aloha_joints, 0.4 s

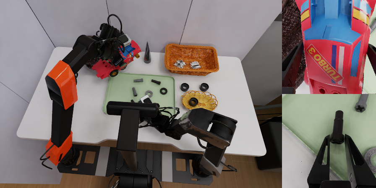R joints 62 106 -29 -47 -15 17, 233 7 47, 61 61 -50, 64 -76 -14, 20. L joints -30 120 -129 57 6 26, 435 108 190, 57 -23 -79, -70 -64 -32, 90. Camera -109 -34 799, 49 3 -87, 8 -100 1
[-0.526, 2.098, -2.249, 0.993, 0.101, 0.452, 0.96, 1.078, 1.842, -0.503, -0.812, -0.268, 0.299, 0.21]

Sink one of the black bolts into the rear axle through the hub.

[-0.526, 2.098, -2.249, 0.993, 0.101, 0.452, 0.53, 1.090, 1.846, -0.543, -0.780, -0.306, 0.240, 0.06]
